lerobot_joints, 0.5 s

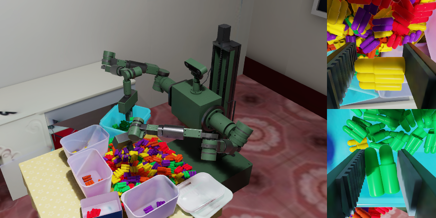R joints 21 73 17 -102 -65 -107 -30, 450 -157 164, 0 0 -100, -84 -54 0, 29. L joints -38 72 28 -74 33 -64 49, 611 71 172, 7 -49 -87, 100 1 8, 42. Torso joints 208. Base. Camera 1170 1265 1306, -46 -68 -56, -83 56 0
{"right_j1.pos": 20.9, "right_j2.pos": 73.3, "right_j3.pos": 17.0, "right_j4.pos": -102.2, "right_j5.pos": -64.7, "right_j6.pos": -107.1, "right_j7.pos": -30.1, "right_grip.pos": 34, "left_j1.pos": -37.9, "left_j2.pos": 72.2, "left_j3.pos": 28.2, "left_j4.pos": -74.5, "left_j5.pos": 33.1, "left_j6.pos": -63.7, "left_j7.pos": 48.9, "left_grip.pos": 48, "t1.pos": 208.1, "forward.pos": 0.0, "left.pos": 0.0, "turn_left.pos": 0.0}

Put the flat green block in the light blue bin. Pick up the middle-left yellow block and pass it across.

{"right_j1.pos": 19.1, "right_j2.pos": 71.0, "right_j3.pos": 16.1, "right_j4.pos": -106.3, "right_j5.pos": -65.9, "right_j6.pos": -105.2, "right_j7.pos": -30.0, "right_grip.pos": 20, "left_j1.pos": -37.9, "left_j2.pos": 72.2, "left_j3.pos": 28.2, "left_j4.pos": -74.5, "left_j5.pos": 33.1, "left_j6.pos": -63.7, "left_j7.pos": 48.9, "left_grip.pos": 34, "t1.pos": 208.1, "forward.pos": 0.0, "left.pos": 0.0, "turn_left.pos": 0.0}
